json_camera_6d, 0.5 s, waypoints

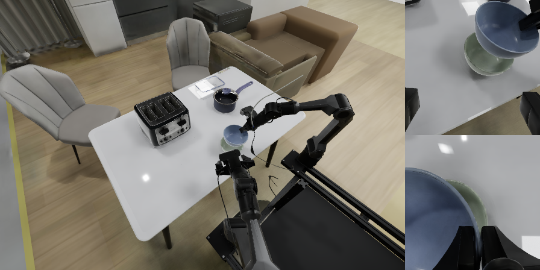R 223 -27 973, -38 38 84, 79 -33 51, 3. L 127 112 787, -4 -26 96, 97 -25 -3, 87. Camera 893, 0 -61 -79
{"right": {"position": [0.223, -0.027, 0.973], "rotation": [-0.477, -0.861, 0.179, 0.795, -0.335, 0.507], "gripper": 0.003}, "left": {"position": [0.127, 0.112, 0.787], "rotation": [-0.252, -0.931, -0.265, 0.967, -0.253, -0.031], "gripper": 0.087}}

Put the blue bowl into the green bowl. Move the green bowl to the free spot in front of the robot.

{"right": {"position": [0.219, -0.019, 0.986], "rotation": [-0.489, -0.853, 0.183, 0.793, -0.347, 0.501], "gripper": 0.000}, "left": {"position": [0.127, 0.112, 0.790], "rotation": [-0.253, -0.935, -0.250, 0.967, -0.255, -0.026], "gripper": 0.088}}
